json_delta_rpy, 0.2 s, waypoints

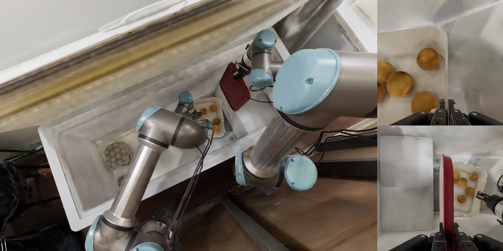R 455 -396 582, 0 9 -100, 7 99 9, 12. L 447 -144 175, -26 -4 -96, 38 91 -15, 6. Camera 201 27 1551, 16 -9 -98, -48 -88 0

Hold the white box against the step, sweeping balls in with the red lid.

{"right": {"position": {"x": -0.1, "y": 0.2, "z": -0.1}, "rotation": {"roll": 0.1, "pitch": 0.1, "yaw": 0.0}, "grip": 0.00}, "left": {"position": {"x": 6.0, "y": 68.0, "z": -40.9}, "rotation": {"roll": 2.5, "pitch": 0.8, "yaw": -19.9}, "grip": 0.00}}
